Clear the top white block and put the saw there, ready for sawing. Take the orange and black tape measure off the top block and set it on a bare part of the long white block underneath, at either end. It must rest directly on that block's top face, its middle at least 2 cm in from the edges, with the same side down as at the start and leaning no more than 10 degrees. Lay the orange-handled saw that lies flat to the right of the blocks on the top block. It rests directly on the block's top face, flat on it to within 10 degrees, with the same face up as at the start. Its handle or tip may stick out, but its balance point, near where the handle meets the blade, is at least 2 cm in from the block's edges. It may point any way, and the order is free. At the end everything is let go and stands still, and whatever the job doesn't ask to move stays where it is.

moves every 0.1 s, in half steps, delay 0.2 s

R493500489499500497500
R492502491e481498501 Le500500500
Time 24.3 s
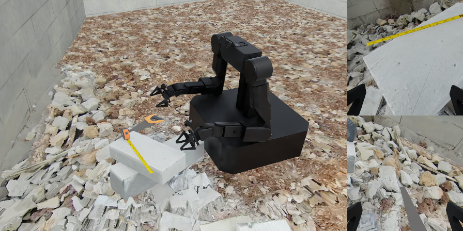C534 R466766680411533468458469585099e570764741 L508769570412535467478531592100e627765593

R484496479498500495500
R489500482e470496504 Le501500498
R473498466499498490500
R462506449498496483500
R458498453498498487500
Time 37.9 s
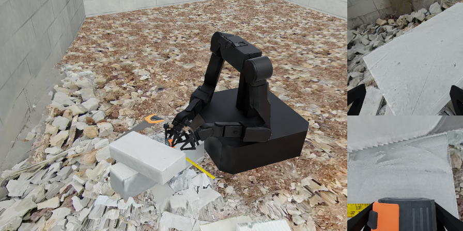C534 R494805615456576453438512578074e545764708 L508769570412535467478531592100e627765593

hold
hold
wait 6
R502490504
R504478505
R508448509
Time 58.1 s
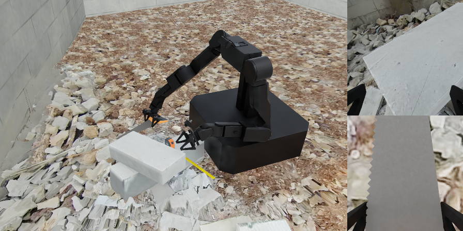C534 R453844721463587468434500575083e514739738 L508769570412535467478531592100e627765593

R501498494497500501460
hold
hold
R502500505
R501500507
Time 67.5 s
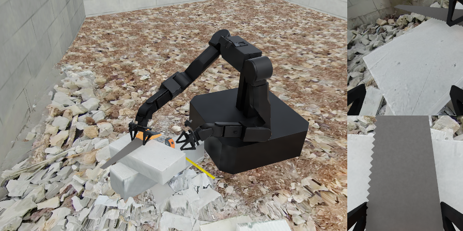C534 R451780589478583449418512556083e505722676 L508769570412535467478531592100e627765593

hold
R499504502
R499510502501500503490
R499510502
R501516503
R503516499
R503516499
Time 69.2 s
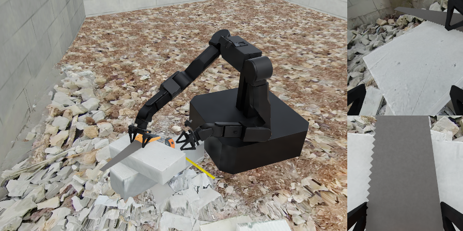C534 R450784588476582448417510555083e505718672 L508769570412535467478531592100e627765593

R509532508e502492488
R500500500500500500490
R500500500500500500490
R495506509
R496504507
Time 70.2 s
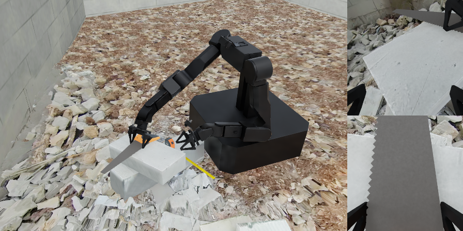C534 R449784587475582449415507553090e505715669 L508769570412535467478531592100e627765593

R503506502
R507506499
R503512506
R502502508
R503494511
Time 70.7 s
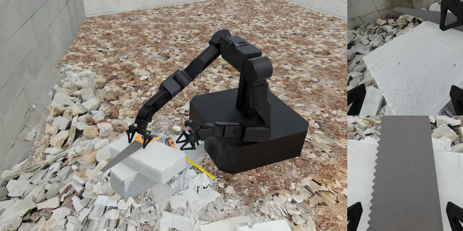C534 R449782585474581448415507553099e505715670 L508769570412535467478531592100e627765593

R509476517
R515466522
R527448525494498499500
R536432525493498501500
R550422529492496502500
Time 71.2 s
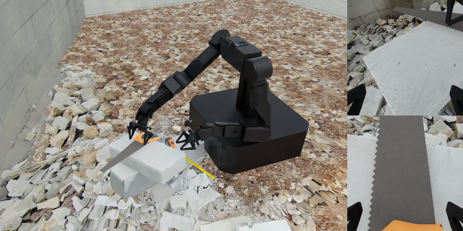C534 R450777590474583451416505554099e504722678 L508769570412535467478531592100e627765593

R560424536493496501500
R558430535492496502500
R554436535492498502500
R541454525
R529470518e500508528
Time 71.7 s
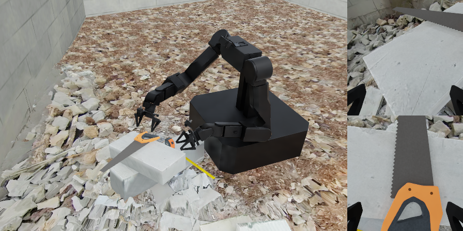C534 R461761599474583450416506553099e505732694 L508769570412535467478531592100e627765593

R514492512e497500517
R505504512
R501506507
R502504505
R502504505
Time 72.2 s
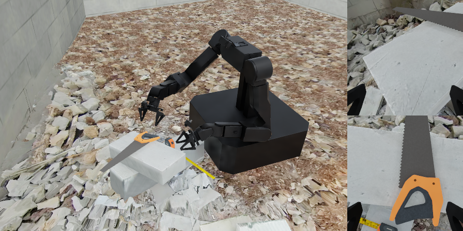C534 R466755602474581447415507553099e505734699 L508769570412535467478531592100e627765593

R502506505
R502506505
R501506503
R502506501
R502504501
R502504501
R502504501
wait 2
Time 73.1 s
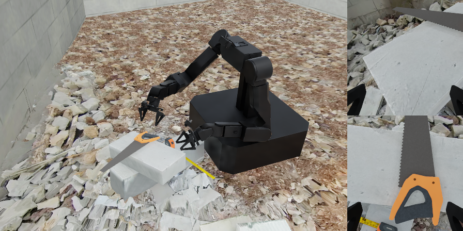C534 R466755602474581448415507553099e505734699 L508769570412535467478531592100e627765593

hold
hold
hold
hold
hold
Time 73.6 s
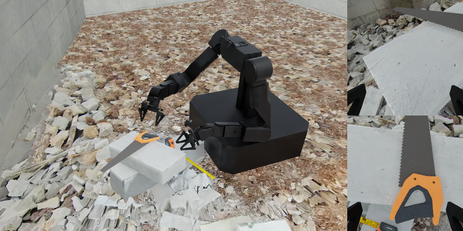C534 R466756602474581448415507553099e505734699 L508769570412535467478531592100e627765593

hold
hold
hold
hold
hold
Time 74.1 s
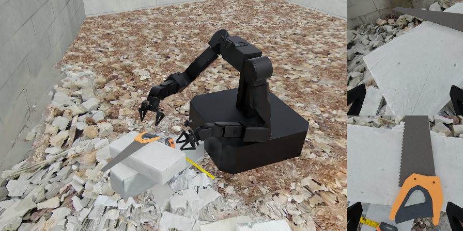C534 R466756602474581448415507553099e505734699 L508769570412535467478531592100e627765593

hold
hold
hold
hold
hold
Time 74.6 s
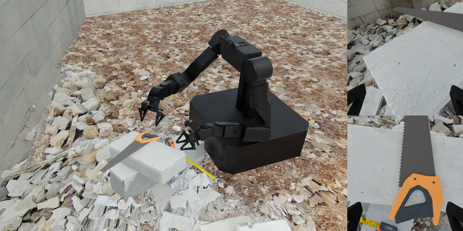C534 R466756602474581448415507553099e505734699 L508769570412535467478531592100e627765593

done
